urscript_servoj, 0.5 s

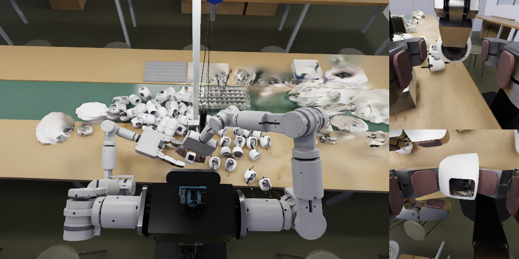R joints 38 98 124 85 -18 35 55, 381 24 171, 9 25 -96, -29 -92 -27, 14. L joints -111 -93 89 -93 -82 110 67, 384 40 182, -26 -95 -20, -96 26 0, 102. Camera -190 8 1415, 52 -1 -85, 2 -100 2
servoj([0.6630, 1.7127, 2.1621, 1.4905, -0.3148, 0.6157, 0.9615]) # right
rq_move(221) # right
servoj([-1.9333, -1.6267, 1.5465, -1.6249, -1.4352, 1.9285, 1.1699]) # left
rq_move(0) # left

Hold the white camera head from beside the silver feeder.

servoj([0.6377, 1.7593, 2.1734, 1.4046, -0.2931, 0.6662, 0.9670]) # right
rq_move(246) # right
rq_move(93) # left
